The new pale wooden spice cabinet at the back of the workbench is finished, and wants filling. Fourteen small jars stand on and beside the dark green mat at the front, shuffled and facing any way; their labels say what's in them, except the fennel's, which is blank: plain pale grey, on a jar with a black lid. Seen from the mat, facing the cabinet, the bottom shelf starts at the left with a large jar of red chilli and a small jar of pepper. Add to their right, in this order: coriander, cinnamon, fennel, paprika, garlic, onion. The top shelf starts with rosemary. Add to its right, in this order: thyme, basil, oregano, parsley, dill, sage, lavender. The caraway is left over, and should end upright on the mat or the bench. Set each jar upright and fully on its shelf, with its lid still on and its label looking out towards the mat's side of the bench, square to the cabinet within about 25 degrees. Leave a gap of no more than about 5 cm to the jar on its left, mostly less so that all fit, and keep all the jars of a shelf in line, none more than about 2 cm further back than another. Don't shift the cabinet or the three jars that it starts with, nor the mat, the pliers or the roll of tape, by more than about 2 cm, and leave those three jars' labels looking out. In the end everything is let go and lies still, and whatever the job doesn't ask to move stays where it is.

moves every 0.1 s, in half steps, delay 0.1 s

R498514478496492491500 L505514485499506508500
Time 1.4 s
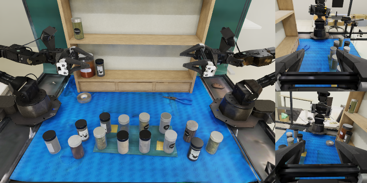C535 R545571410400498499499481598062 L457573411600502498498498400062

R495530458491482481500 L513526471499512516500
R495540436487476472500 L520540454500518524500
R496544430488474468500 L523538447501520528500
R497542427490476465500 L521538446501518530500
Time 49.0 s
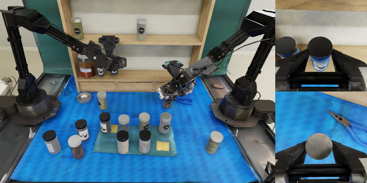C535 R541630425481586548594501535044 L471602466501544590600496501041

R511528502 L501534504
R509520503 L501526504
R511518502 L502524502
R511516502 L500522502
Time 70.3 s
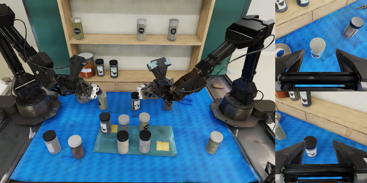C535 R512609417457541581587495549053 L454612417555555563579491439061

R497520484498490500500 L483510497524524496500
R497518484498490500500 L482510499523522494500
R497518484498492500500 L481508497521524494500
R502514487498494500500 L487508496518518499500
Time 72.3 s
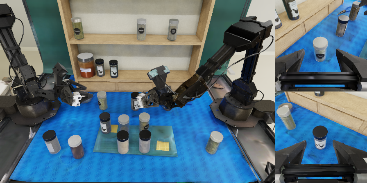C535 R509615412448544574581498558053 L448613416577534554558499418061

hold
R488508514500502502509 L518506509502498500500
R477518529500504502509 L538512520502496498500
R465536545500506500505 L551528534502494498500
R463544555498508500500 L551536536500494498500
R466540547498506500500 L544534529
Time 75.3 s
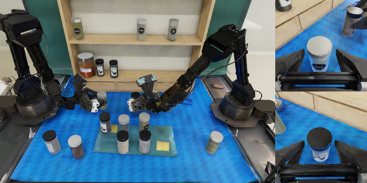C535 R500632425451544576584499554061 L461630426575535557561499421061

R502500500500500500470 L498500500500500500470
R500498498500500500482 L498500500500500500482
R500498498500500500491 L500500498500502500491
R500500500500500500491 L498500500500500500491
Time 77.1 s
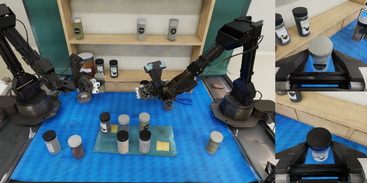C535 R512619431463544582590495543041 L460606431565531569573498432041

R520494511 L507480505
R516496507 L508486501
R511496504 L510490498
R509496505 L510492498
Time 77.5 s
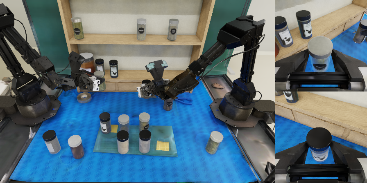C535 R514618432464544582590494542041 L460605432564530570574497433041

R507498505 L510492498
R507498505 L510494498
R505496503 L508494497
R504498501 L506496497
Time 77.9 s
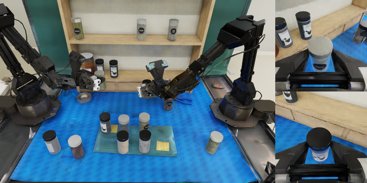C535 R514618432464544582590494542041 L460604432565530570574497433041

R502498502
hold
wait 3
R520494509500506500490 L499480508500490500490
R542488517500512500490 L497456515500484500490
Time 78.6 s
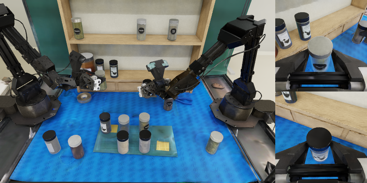C535 R516618433465544583591494542041 L461603432564529571575498434041

R557482524500516502490 L494434523500476498490
R566480527502518502490 L490422526499470496490
R559484524502516502490 L490430524497472496490
R559486522500516502490 L490430522495472497490
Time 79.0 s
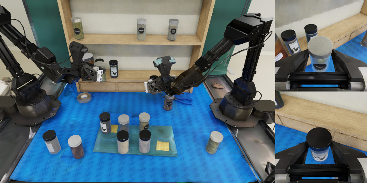C535 R526614437473542586594494533041 L460591436552528581584500446041

R561486526500518502490 L488426524495472497490
R559488524500518500490 L490426524497474496490
R563486523500520500490 L490424524497472496490
R565486521500522500490 L488424526495470497490
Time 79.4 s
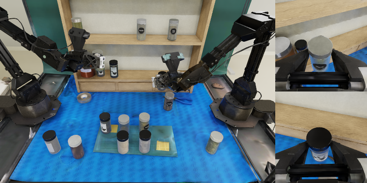C535 R536610441481542589597495523041 L458579440538529588592499460041

R560488518500520502490 L488430524495472497490
R562488516500522502490 L490430524496470499490
R566486515498524502490 L490424524496466501490
R551490511498520500490 L491442518498474500490
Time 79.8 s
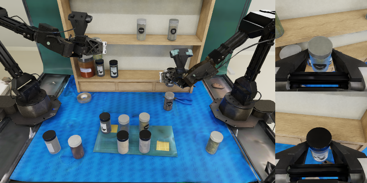C535 R547607444492542591599496511041 L456566445520531593598500479041

R551492515498520502490 L490440512498470498490
R558494520498522502490 L491432508496466499490
R558496543498522502490 L487430529494462499490
R553500560498520500490 L484438548493464497490
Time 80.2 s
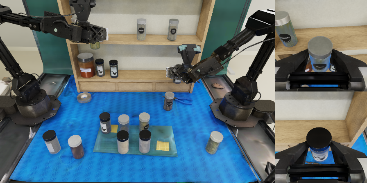C535 R556604448502543590600499499041 L454555447501533594600500499041

R532504543498512500490 L489462541495478497490
R516508544 L494484546497490496490
R504512544 L497498549
R504512548 L497500551
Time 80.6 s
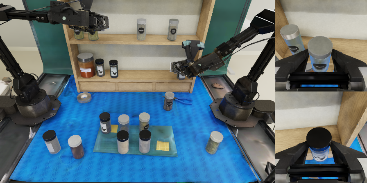C535 R560604457506544590600501493041 L453551456491535593600500510041

R501512542 L494502548
R500512536 L494502538
R499512531 L493500532
R502512520 L494498521
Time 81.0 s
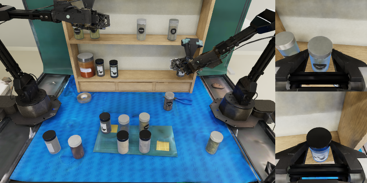C535 R561605464506543590600501493041 L452552463490535593599500511041

R498516513 L495500517
R498518511499498494490 L494502513
R498522511499498494490 L494506513
R497520509 L496502511
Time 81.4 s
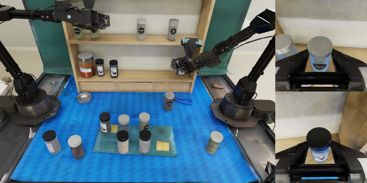C535 R562605466506543590600501493041 L452553465490535593599501510041

R497522505 L495504507
R498526502 L497508505
R498522500 L496506503
R498518500 L496502503
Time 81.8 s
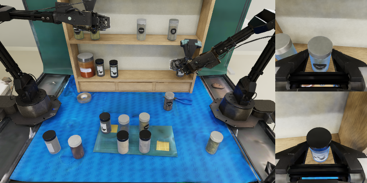C535 R562607467506543590600500493041 L452555466491535593600501510041

R498514500 L496500501
R498514498 L496502501
R498514498
R498514500
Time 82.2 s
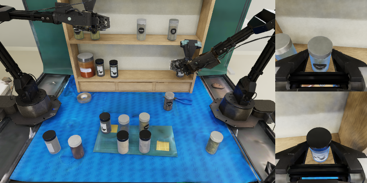C535 R562608467506543590600500493041 L452555466491535593600500510041

R498508500
R498506500
hold
hold
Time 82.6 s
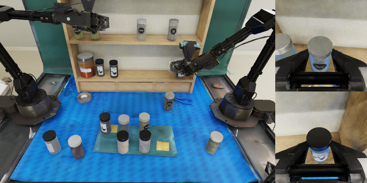C535 R562609467507544590600498494041 L451555466492535593600499509041

hold
hold
R500500500500500500514 L498500500500500500514
R498500500500500500513 L500500500500500500513
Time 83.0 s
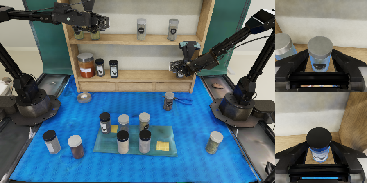C535 R562609467507544590600498494044 L451555466492535593600499509044

R500500500500500500509 L500500500500500500509
hold
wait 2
R496494476 L502496489
R493492450 L504496477
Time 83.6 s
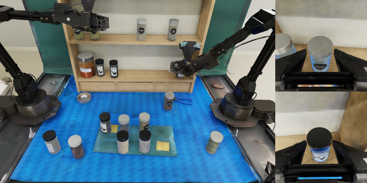C535 R562609466507544590600498493053 L451555466491535593600499510053

R483490428496488503500 L508494464
R475490417492478503500 L512492455
R483492436492480503500 L512490463
R485500450490474500500 L513488457500506498500
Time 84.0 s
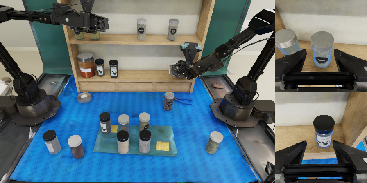C535 R558608454498546589600501502053 L451554461490534593599500510053

R484506456490466500500 L514486453498508498500
R478510455488458500500 L515482447495510497500
R476512456488454500500 L511478445495514497500
R476512457490454500500 L509476450493518497500
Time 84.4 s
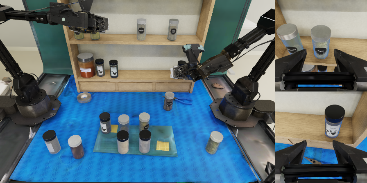C535 R555608447478552583597503524053 L452552453494536593600500506053

R478512457490454500500 L508474452493520497500
R478510453492452499500 L506476456492522499500
R478512453492452499500 L507476458492524499500
R479512451494452499500 L505476460491526497500
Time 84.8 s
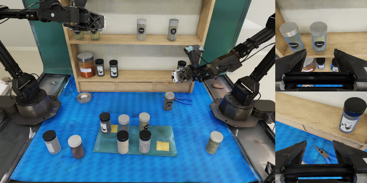C535 R551610440457556570587506549053 L452549447505540592600500494053

R481514449494452499500 L505476460491526497500
R484512446494452499500 L506476462491528497500
R486514444496452499500 L506478464492528499500
R488514443496452499500 L506480464492528499500
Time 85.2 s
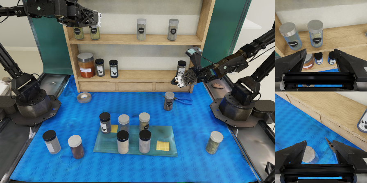C535 R548611432439558553570509571053 L451545442518544588598499480053

R490514441496452499500 L506480466492528499500
R492512441498452498500 L506480466492528499500
R496512442498454498500 L507482468492528499500
R498512441498454500500 L507484468494528499500
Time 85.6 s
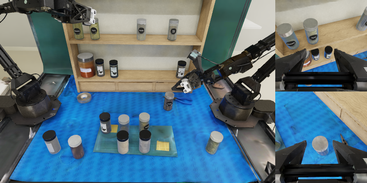C535 R546612422426559532547511588053 L451542437531548582594499466053

R500514441498454500500 L507484468494528499500
R502514443500454498500 L507484468494528499500
R504512442500452498500 L507484468494530499500
R508512442500454498500 L507486468494530499500
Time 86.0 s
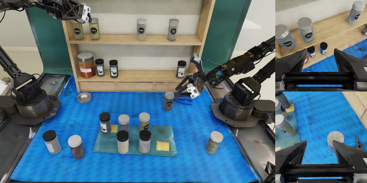C535 R546614412419558510520512597053 L450540434542551575588497452053

R508510442500454498500 L507486468494528501500
R510512441500454498500 L507488468494528501500
R510508443500454498500 L509488470496528501500
R513508447500454498500 L509488470496528499500
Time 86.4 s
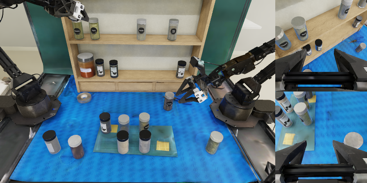C535 R547614403419558487493511599053 L449538430553553566580496440053

R515508447502454498500 L509488470496528499500
R516508451501454496500 L509490470496528501500
R514508453499454496500 L509492470496528501500
R511502457498454498500 L509490472498528498500
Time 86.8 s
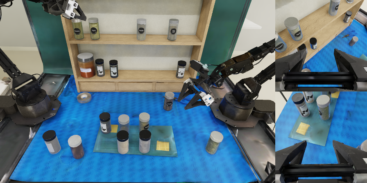C535 R551616394427560466465510593053 L448537428561555557570495429053

R507496460498456500500 L509490472498526498500
R506492462496456501500 L509492472498526498500
R506492464496454501500 L509494472498526500500
R506490466494456501500 L510494474498526500500
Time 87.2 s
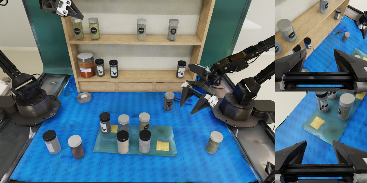C535 R553616388440560447440510579053 L448535424570555546559493420053

R507490468494456501500 L508494476500524498500
R509490470492456503500 L509494480500522498500
R507488472492456503500 L509498480500524498500
R510488476491456504500 L509500480502522500500
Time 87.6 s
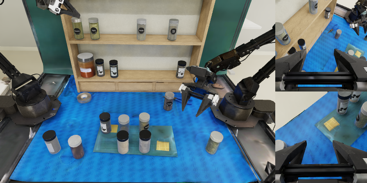C535 R555616384457559432421511560053 L447533422577553536547491412053

R510488476491456504500 L511500480502522500500
R503488485492472503500 L511504482500516500500
R502488486491476504500 L512504486500514500500
R503488485491474506500 L511506484502514500500
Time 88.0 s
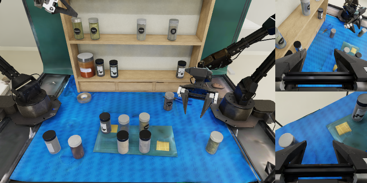C535 R557615381472557422410512541053 L447532420581552529539491408053

R503488485491474504500 L511504484502514500500
R506488487489472504500 L511504482502516500500
R506488487489468504500 L511504482502516500500
R504490487489472504500 L511504484502514500500
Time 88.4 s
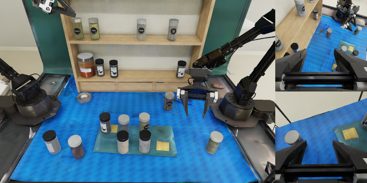C535 R559615379487553416404512523053 L446532419584550523531492405053

R500490490492484503500 L512506488502510500500
R497490492494494503500 L512506490
R497490492494498503500 L513508492
R495492493494498503500 L515508491
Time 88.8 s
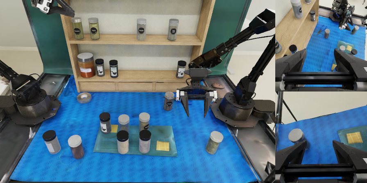C535 R560615379492552415402512517053 L446531418585549521528492404053

R495490495 L513506492
R495492495 L511506494
R495492495 L509506494
R497496496 L506504497
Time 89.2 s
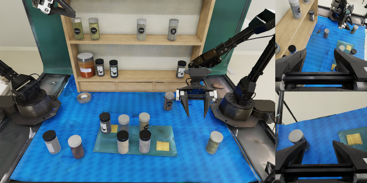C535 R559614378492551414402512516053 L447532418585549520527493404053

R498496498
R500498498
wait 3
R508500497496484501500 L497498496500506500500
R515500491492468501500 L496496491502512498500
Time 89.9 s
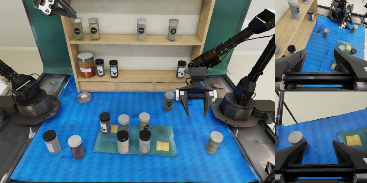C535 R559614378493549413402511514053 L448532417585550519525493403053

R521500490488460502500 L494494489501514494500
R523500492488458502500 L494494489501516492500
R521500494486456502500 L494492489501516492500
R522500496486456502500 L494494489501514492500
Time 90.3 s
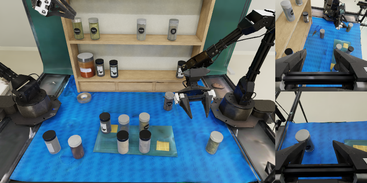C535 R562614376515542411401509487053 L447532415588547512516495401053

R522500496484458501500 L496494487502514489500
R520502498484458501500 L496492487502514489500
R522502500484458499500 L494490487502514487500
R521502502484458499500 L494492489502514487500
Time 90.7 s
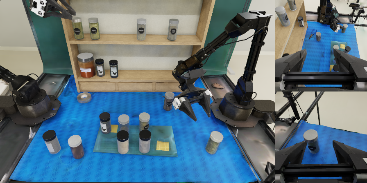C535 R565614375538533413408504462053 L447531413591542505507498400053

R521502502482458499500 L496492489502512487500
R519504503481458497500 L496490489502512487500
R515502503489472498500 L496492491501508492500
R509500505496488499500 L495492495497504494500
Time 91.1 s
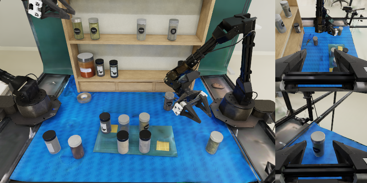C535 R567615375557524421419500441053 L446530412593536500500500400053

R505500503 L497496496
R503498504 L498496498
R503498504
R503498504 L498496498
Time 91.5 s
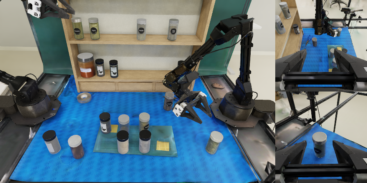C535 R567615375558523422420499440053 L446530411594535499499499400053

hold
hold
hold
hold
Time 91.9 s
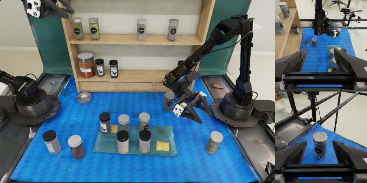C535 R568615375558523422420499440053 L446530411594535498499499400053

hold
hold
hold
hold
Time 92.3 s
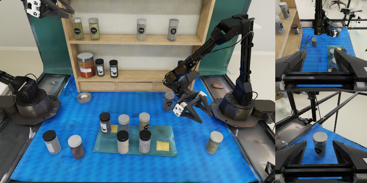C535 R568615376558524422420499440053 L446530411594535498499499400053

hold
R511512484500498500509
R521522468500498500509
R532538452500498500506
R535544447
R533542456500496498500
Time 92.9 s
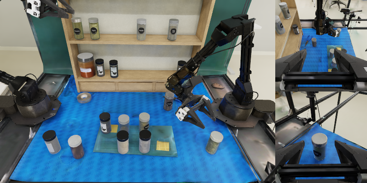C535 R571619369558524422420498440061 L446530411594535498499499400053

R527540467
R520538476
R519536480
R518530485
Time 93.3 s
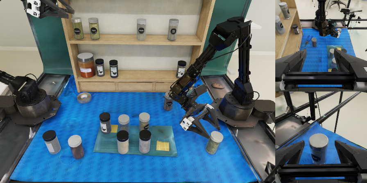C535 R574625365559524423421497439061 L446530411594535498499499400053

R514522487
R512520490
R511520492
R511522494
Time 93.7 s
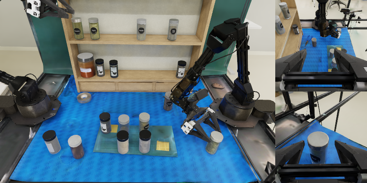C535 R575628364558525423421497439061 L446530411594535498499499400053

R513522494
R513522492
R511516492
R509512494
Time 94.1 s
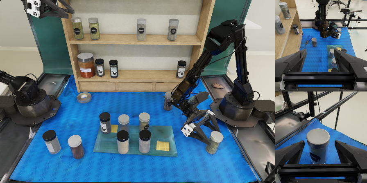C535 R576630363558525423421497439061 L446530411594535498499499400053

R508508497
R509508496
R508506497
R508506497
R506504499
